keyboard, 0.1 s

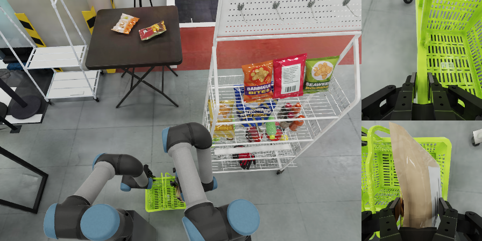R -36 1532 413, -8 100 0, 99 8 10, 52. L -250 1726 520, 64 76 -6, 4 -12 -99, 15. Camera 1907, -2 85 53, 100 2 0

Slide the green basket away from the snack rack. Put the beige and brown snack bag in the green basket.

R> r1 x1 L> x15
